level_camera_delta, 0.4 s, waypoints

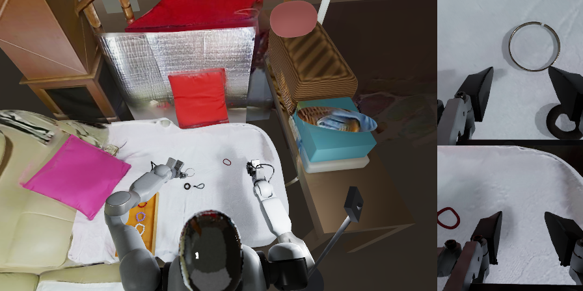R 174 1305 772, -8 50 86, 100 0 10, 44. L -265 1383 743, 25 85 46, 88 0 -48, 57. Camera 1433, -2 82 57, 100 3 0

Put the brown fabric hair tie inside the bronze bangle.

R500500500500500500501 L511501425498530501504
